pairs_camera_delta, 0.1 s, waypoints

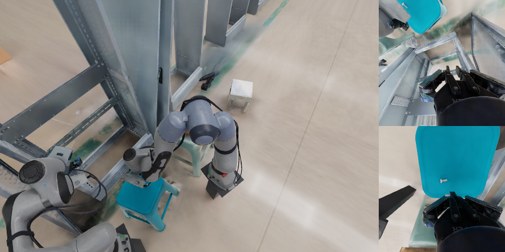R -287 327 1175, 3 54 84, -95 -26 20, 4. L -565 201 865, -26 18 95, -83 46 -32, 26. Camera 1208, 0 -54 -84

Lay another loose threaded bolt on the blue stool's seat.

R: position x=-23 y=+10 z=+3 rotation rx=+0.2 ry=-1.0 rz=+1.0 grip=-4 | L: position x=+0 y=+0 z=+0 rotation rx=+0.0 ry=+0.3 rz=+0.2
